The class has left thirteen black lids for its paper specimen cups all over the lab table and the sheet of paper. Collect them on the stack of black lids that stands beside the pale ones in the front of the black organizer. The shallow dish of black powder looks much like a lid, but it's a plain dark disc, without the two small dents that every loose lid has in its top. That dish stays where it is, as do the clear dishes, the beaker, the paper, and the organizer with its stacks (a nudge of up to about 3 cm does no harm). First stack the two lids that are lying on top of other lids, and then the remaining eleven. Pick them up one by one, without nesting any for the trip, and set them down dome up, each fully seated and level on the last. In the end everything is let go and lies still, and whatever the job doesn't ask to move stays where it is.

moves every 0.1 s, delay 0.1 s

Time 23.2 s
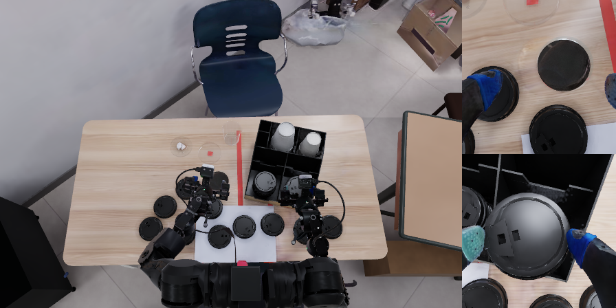C568 R567793338500569572600498502077e578754247 L487802347510575566599500486092e455751267

R466502500 L471506499500491501500
R474502500 L479506499500493500500
R479504500 L482504499500494500500
R482505500 L483504499500495500500
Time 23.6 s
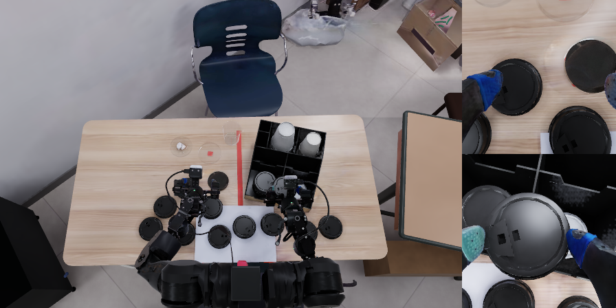C568 R556793338499569573600499502077e573756248 L478804347503574567600500496092e453750265

R484506500 L485503499500496500500
R486505500 L489503499500497500500
R488503500 L491503500500497500500e503503496
R491505500 L491503499e503503496
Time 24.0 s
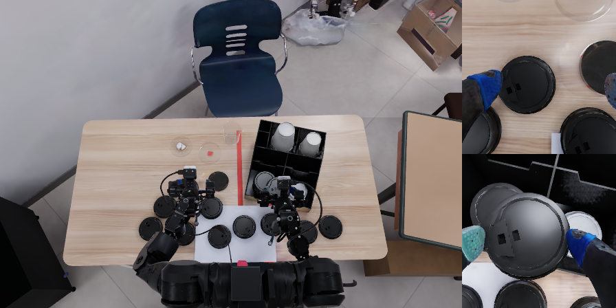C568 R551795338499569572600499503076e570757249 L471805347499574567600500502092e452750264

R494507500 L494503499500498500500
R495508500 L495504498500498500500
R494507500 L495503499
R494504500 L498503499
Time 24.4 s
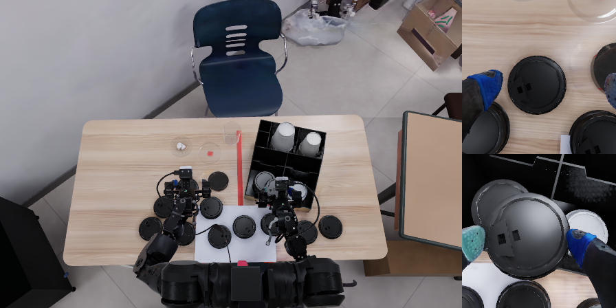C568 R550797338499569572600499502076e569757249 L468805346496574567600501505092e452750263

R496501500
R497500500
R497500500
R496500500
R496500500
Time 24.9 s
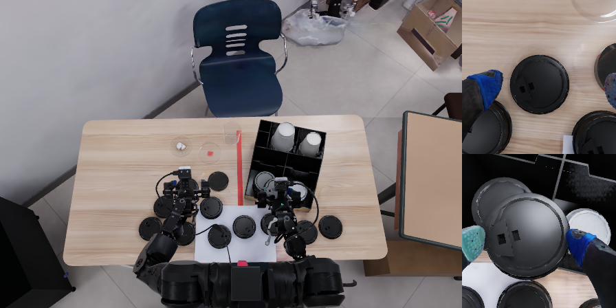C568 R549798338499569572600499503076e569757249 L467806346496574567600501506092e452750263

R497500500
hold
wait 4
R496500505
R493500510
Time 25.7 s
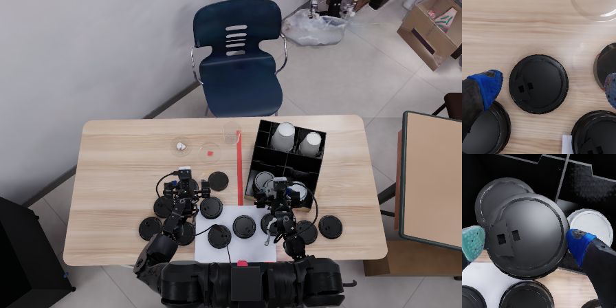C568 R548798338498569572600499503076e568757250 L468806346496574567600500506092e452751263

R489499516
R487500519
R486502518
R488504515499501500490
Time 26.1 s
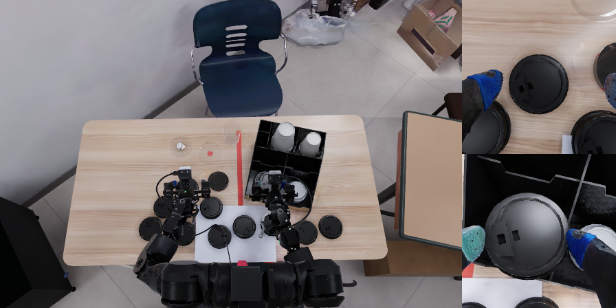C568 R544797345498568573600499503076e565758255 L468806346496574567600500506092e452751263

R493507509e501499515
R496509505e505498511
R501511502
R503511500
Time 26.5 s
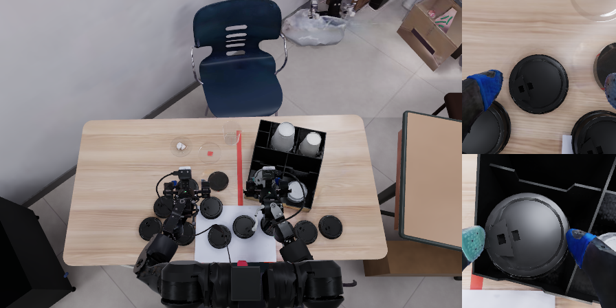C568 R540800349498569572600500502076e563758261 L468806346496574567600500506092e452751263

R502510499
R501509499
R501506499
R500504500
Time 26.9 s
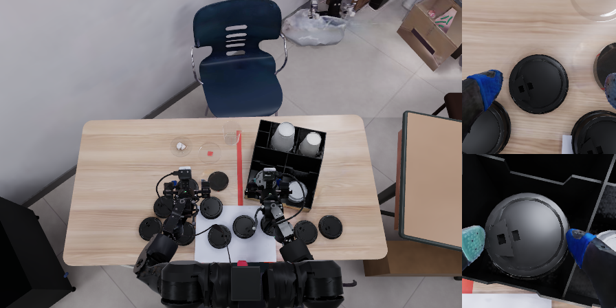C568 R541803349500569572600498501076e563758261 L468806346496574567600500506092e452751263

R500502500500500501514e506499504
R500501500499500501510e507499504
R504491492499500499506
R505482484498500500500
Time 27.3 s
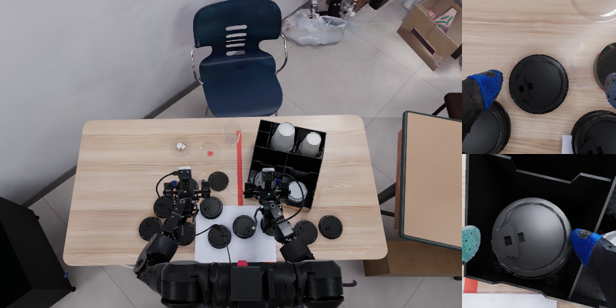C568 R540804348499569572600500502086e565758261 L468806346496574567600500506092e452751263

R505487476494499500500
R506498470490500500500
R507505466489500500509
R506507465488499500509
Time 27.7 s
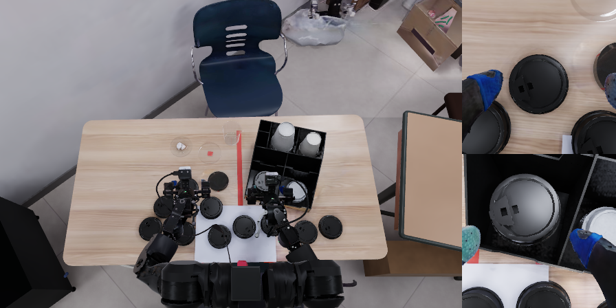C568 R542801339499576564600500502087e569757257 L468806346496574567600500506092e452751263

R507508465488499499506e502499481
R506507470489500500500e498500482
R505506477492501501500
R503503483494500500500
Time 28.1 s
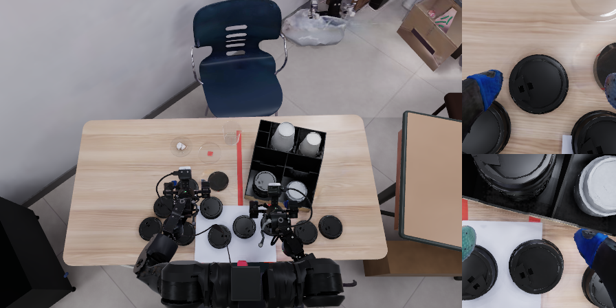C568 R545804326500586551600499502094e571757250 L468806346496574567600500506092e452751263

R504503484494500500500
R504503487495500500500
R505503489496500500500e497500492
R504502491497500500500e495500492
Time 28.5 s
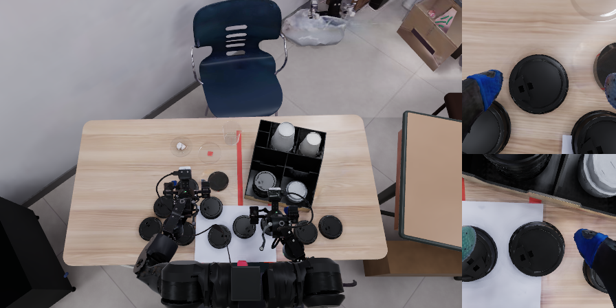C568 R546806320499589545600499503094e571757248 L468806346496574567600500506092e452751263

R502501491497500500500
R501501492497500500500
R502501492497500500500
R502501492497500500500
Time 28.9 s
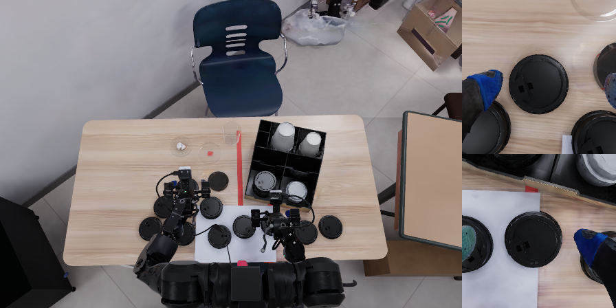C568 R546807317500591541600499503094e571757246 L468806346496574567600500506092e452751263

R502501494
R502500497
R502499499
R502499500
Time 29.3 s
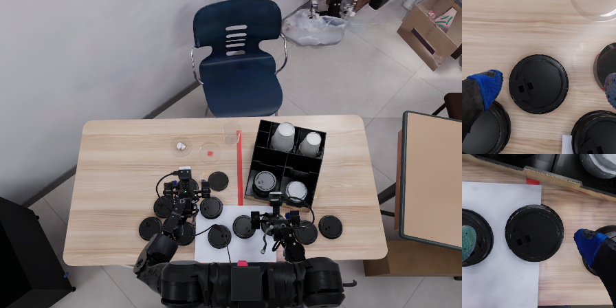C568 R546807315499592540600499503094e571756245 L468806346496574567600500506092e452751263

R502499500
R502499500
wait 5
R501508496
R502515492
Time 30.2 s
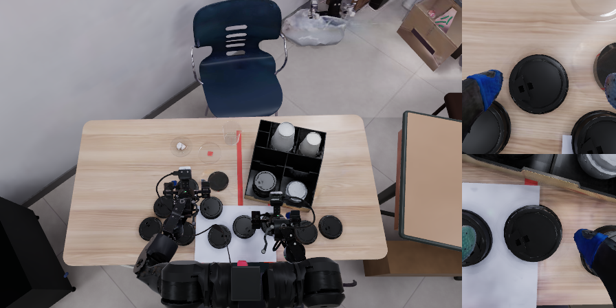C568 R546807315499592540600500503094e571756245 L468806346496574567600500506092e452751263

R503522490
R503526491
R502523494
R501519496
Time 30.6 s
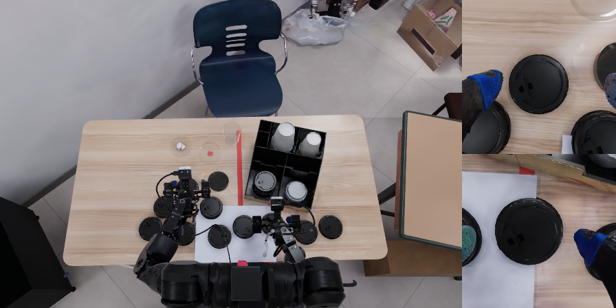C568 R548814313500591540600499503094e571756243 L468806346496574567600500506092e452751263

R499516499
R499515499
R499511500
R499507501
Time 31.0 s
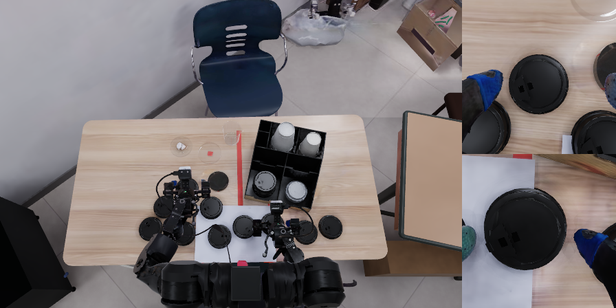C568 R549821311500592539600499503094e570756242 L468806346496574567600500506092e452751263

R498504502500501501469
R497502501500501501469
R498501502501501500481
R499501501501501500488
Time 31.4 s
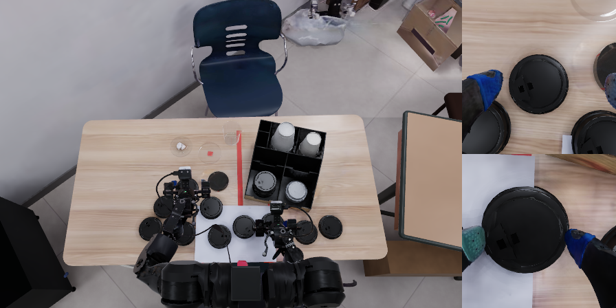C568 R548822311500592539600499503075e569756243 L468806346496574567600500506092e452751263

R499488501500500500488
R499475501500500500488
R498479504
R500492503
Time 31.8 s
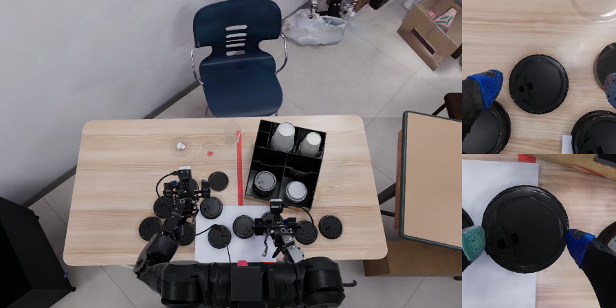C568 R547817312499592539600500503075e570756242 L468806346496574567600500506092e452751263

hold
R501501498
hold
hold
hold
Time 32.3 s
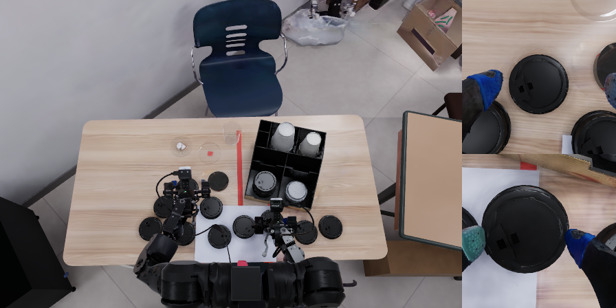C568 R547816312499592540600500503075e570756242 L468806346496574567600500506092e452751263

R500489502500499500490
R498477504
R494469512502498500490
R491469515502497501490
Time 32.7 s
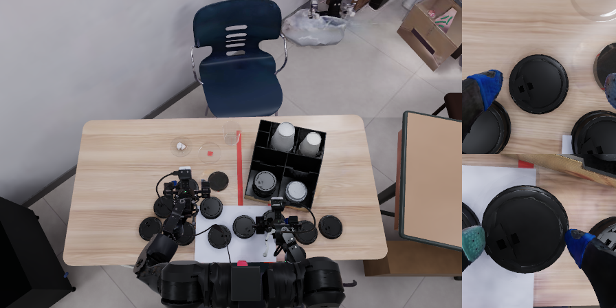C568 R548811312500593537600499503075e571756243 L468806346496574567600500506092e452751263

R488472522502497501490
R487477526
R484482529502498500490
R481487530501497501490
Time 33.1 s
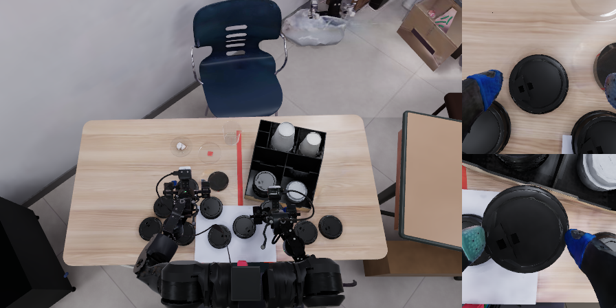C568 R544801320499592539600499506075e570757251 L468806346496574567600500506092e452751263

R483493528
R485495526501498501490
R487497518
R489498514
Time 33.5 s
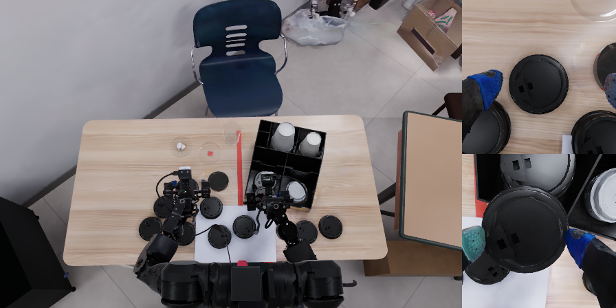C568 R539798330498592539600499508075e565758261 L468806346496574567600500506092e452751263

R490498513500498500490
R491498512e501496516
R492498510e503496515
R495499508
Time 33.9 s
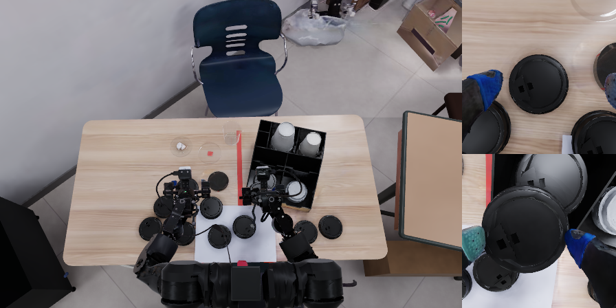C568 R535798335496592539600500510075e564757266 L468806346496574567600500506092e452751263

R497499508500499500490
R495499507
R494498508
R493498506
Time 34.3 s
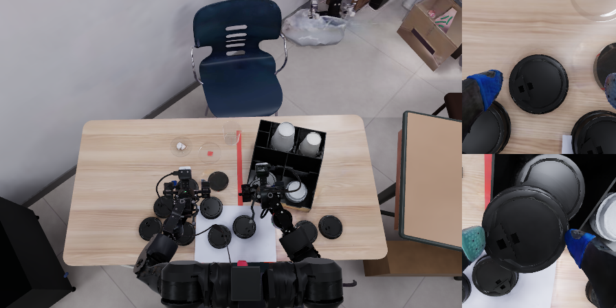C568 R535798337497592538600499509075e564756270 L468806346496574567600500506092e452751263

R494498504e502498506
R496499502e504498504
R499500502
hold
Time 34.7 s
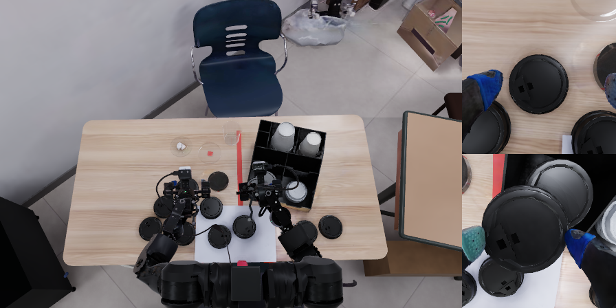C568 R533797338496592538599500511075e564755271 L468806346496574567600500506092e452751263

hold
R498499501
hold
hold
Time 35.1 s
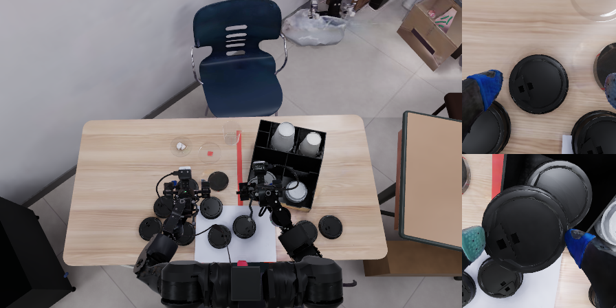C568 R533797339496592539599500511075e564755272 L468806346496574567600500506092e452751263

hold
R504500505 L497505500
R508501509 L495510500
R515501514 L493516499499502500500
R518501517 L493519500
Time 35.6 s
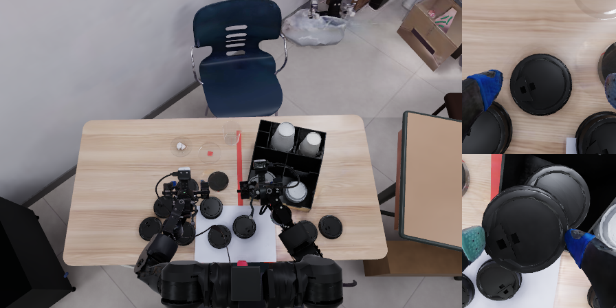C568 R534798341495592538599500511075e564755273 L467809346497574567600501504092e453751263

R518502518 L493520500500501500500
R516504516 L496518500500502500500
R511507509e507496507 L497514501
R507508505e506497504 L499512500
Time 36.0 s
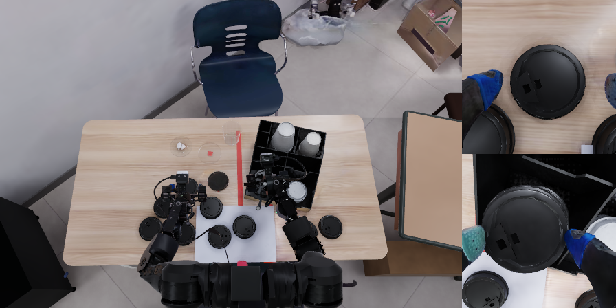C568 R540799347495592539599500511075e566753277 L464816346499575567600500502092e455752264

R503510501 L501512501
R501511500 L501513500
R500510499 L500510500
R499509498 L499507500
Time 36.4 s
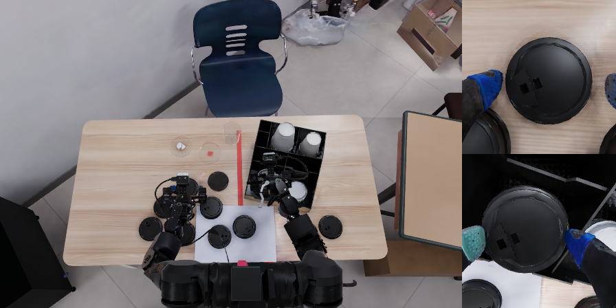C568 R542802349497592539600499509075e567752278 L464821345499575566600500502092e457753266

R497506499 L500503501500500500468
R497504499 L501501501500500500468
R498503498500499500514 L501499502500501500482
R499501498500499500511 L500500501500501500486
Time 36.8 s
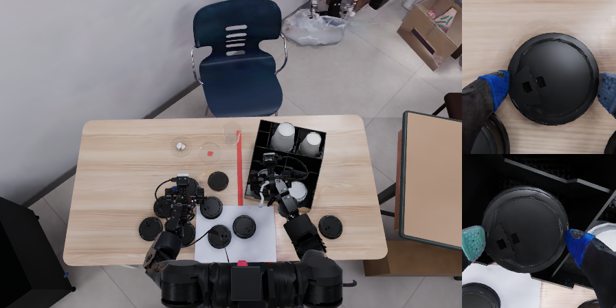C568 R542804349497592540600499509075e566752278 L464822345499575566600500503077e458753266

R501493494499499500507 L505489500500500501486
R504483492 L511478499500500501487
R503486495 L510481502
R502495498 L502493500
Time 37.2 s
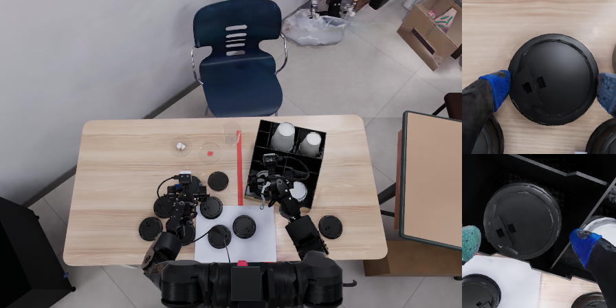C568 R542801347496592539599500511085e568753277 L468817347499574567600499502075e457753265

R501500498 L496501498
L495501498
L496500499
L497500499
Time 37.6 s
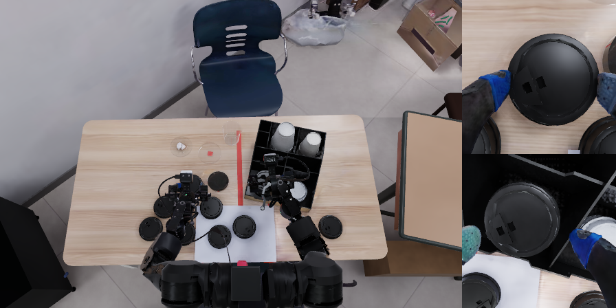C568 R543800347496592539599500511085e568753276 L468816347500574568600499502075e457753265

L498500499
hold
hold
R506499492 L510493499500502500490
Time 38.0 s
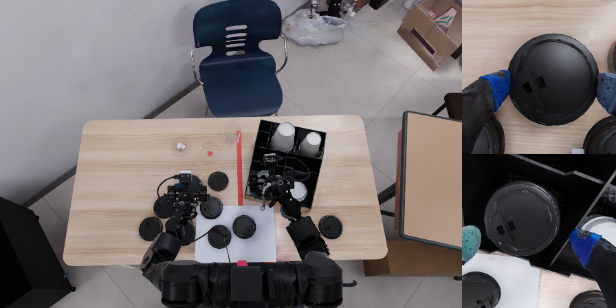C568 R543800347496592539599500511085e569753276 L467816346499574567600500502075e456752264

R512497485501501500500 L520487499500504500490
R517499480501504500510 L530484499501507499490
R517501479502505501510 L533484498501508499490
R517503478502505501506 L533486497500508500490
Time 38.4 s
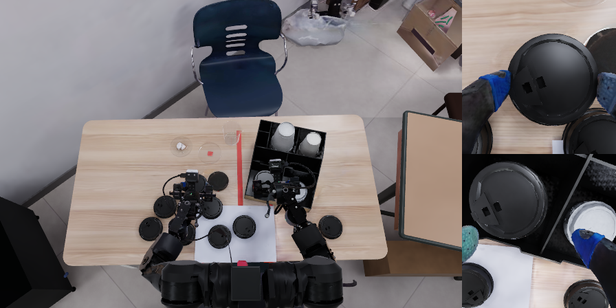C568 R548800341497592540600499509091e573754270 L475812346503574567600500496075e456752264

R517504479502505500500 L534486498500507500490
R517503480502506500500 L535487499500507499490
R517503479502506501500 L538486499501508498490
R517504479502505501500 L536484500501508499490
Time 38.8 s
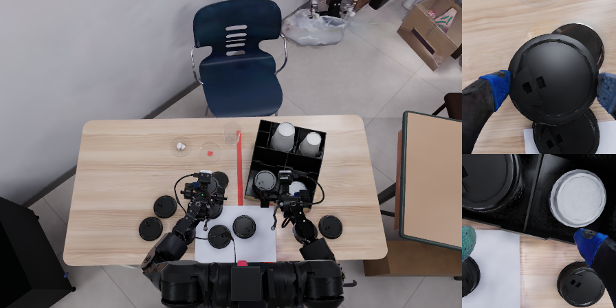C568 R555801332501591542600499501094e578754260 L487808344508575565599501486075e457753265

R517505479502505500500 L536485499501508499490
R518505479502506500500e501498472 L537485500501508498490
R518504479502506500500e499498471 L537485499501508499490
R518504479502506500500 L536484499501507499490
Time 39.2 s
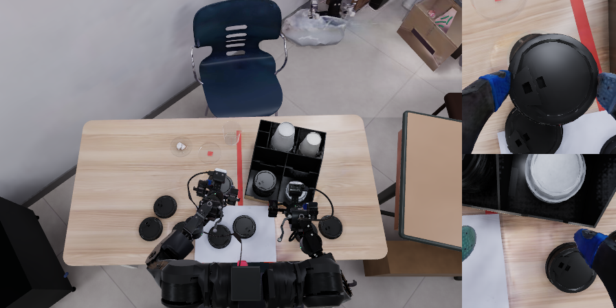C568 R563803323505590544600498493094e581753249 L500803343515575564597501476075e460753267

R515504479502505501500 L537485499501507499490
R516505479502505501500 L536485499501508499490
R518505479502505500500 L537485499500508499490
R516504481501505500500 L535486499500507499490e519503507
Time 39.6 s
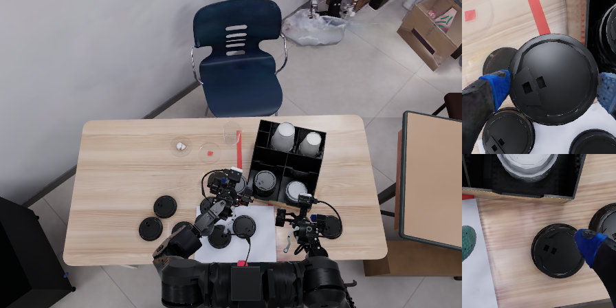C568 R570805315508588546599499486094e582751239 L513798343521575562594501467075e464754271

R512503484501504500500 L531488499501507499490e518503504
R509502490501503500500e494497487 L524492499500505498490
R506501493e494499491 L518495500500503499490
R504501496 L517496500501504500490
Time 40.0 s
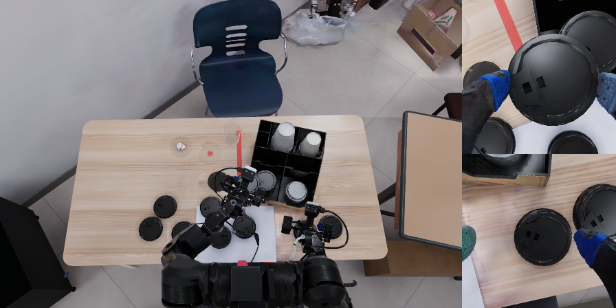C568 R575807309511588546598498481094e582748232 L524794342527575561592500460075e470755274

R502501497501502501500 L515498499500504500490
R502501498 L513498499500503500490
R501501498 L512498500
L508498500
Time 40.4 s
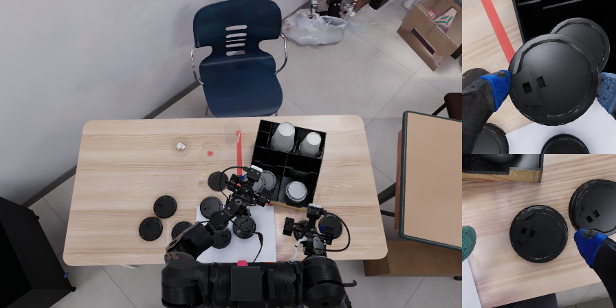C568 R576807308511588547598498480094e581748231 L529794342529575560590500457075e473755275

L505501500500502499490
L505504500
L505506500500503500490
L507504500500503499490
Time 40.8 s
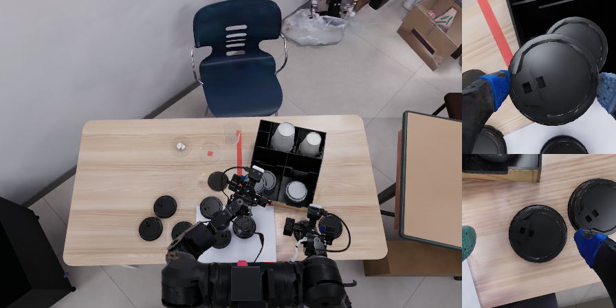C568 R577807308511588547598499480094e581748231 L529795342529575559590501456075e474755275

L505502499
L505499500
L505498500
L505498499
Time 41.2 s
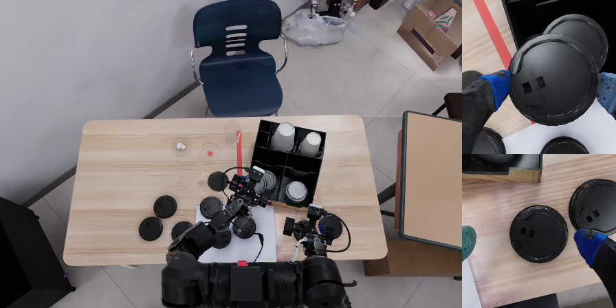C568 R576807308511588547598499479094e581748230 L530796342530575559589500454075e474755275

L504499499
L504498500
L504498500
L502499500
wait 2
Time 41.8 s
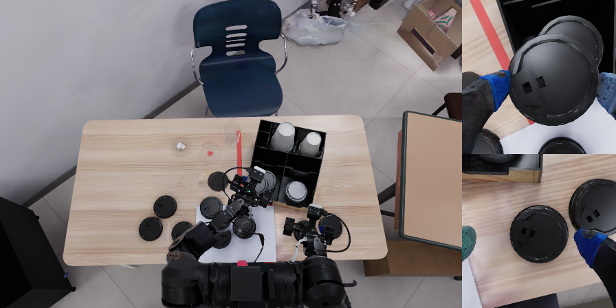C568 R576807308511588547598499479094e581748230 L531796342531575559589500454075e474755275

hold
L507500505
L514500510
L521501514
L521504515
L514508510
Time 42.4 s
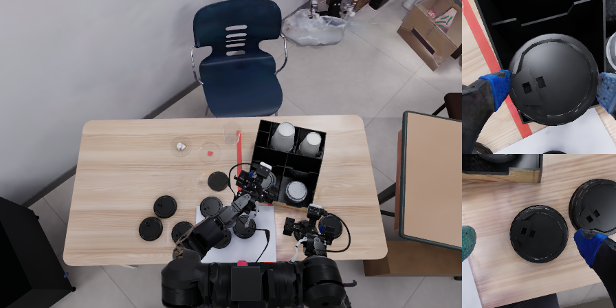C568 R576807308511588547598499479094e581748230 L537796347532574559588499453075e480753279

L507511506
L500514502e502495507
L499512500e499496507
L497509502
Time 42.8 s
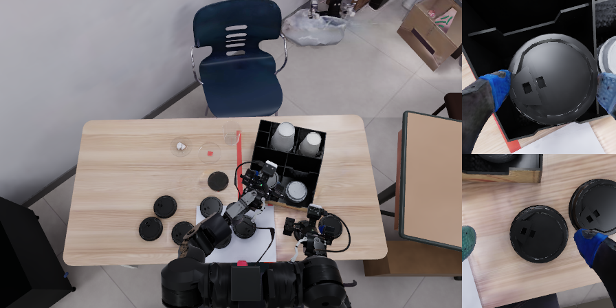C568 R576807308511588547598499479094e581748230 L542799348533574558588498452075e485752282

L494510502
L497507501
L498505500
L500502499500500500514
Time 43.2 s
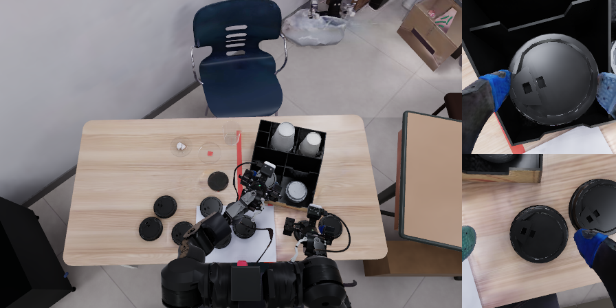C568 R576807308511588547598499479094e581748230 L540802349531575559589500454075e485751282

L500501499500500500510
L497492493500500500506e488498503
L494483487e479499502
L489487484501506501500
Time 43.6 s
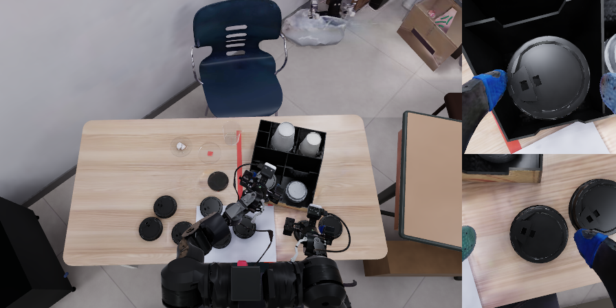C568 R576807308511588547598499479094e581748230 L540801347532575558588499453084e482751282

L489495479501512500500
L486503474500516501509
L486508469499518501509
L486508471499517500506
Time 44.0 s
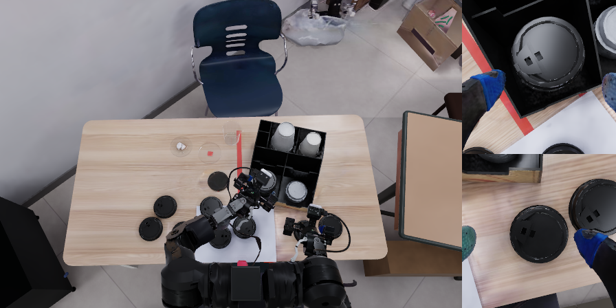C568 R576807308511588547598499479094e581748230 L536798339541574553579501438090e471751281

L486508472499517500500
L486508472500517501500
L486509471500517501500
L486509472499517500500
